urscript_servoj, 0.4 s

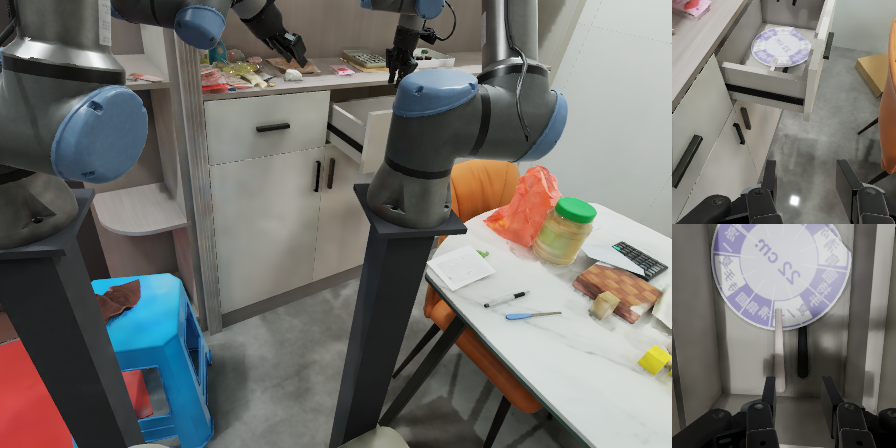R joints -99 -131 -82 -52 93 61, 705 -530 34, 10 4 -99, -93 -34 -11, 33. L joints -116 -106 -128 8 70 20, 429 -155 155, 42 -60 -68, -82 -58 0, 42. Camera -565 -3 394, 78 -24 -57, -22 -97 11
servoj([-1.7210, -2.2805, -1.4337, -0.8997, 1.6274, 1.0628]) # right
rq_move(160) # right
servoj([-2.0271, -1.8499, -2.2426, 0.1349, 1.2151, 0.3407]) # left
rq_move(132) # left

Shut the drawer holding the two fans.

servoj([-1.7629, -2.2398, -1.4793, -0.8391, 1.6615, 1.0260]) # right
rq_move(163) # right
rq_move(133) # left
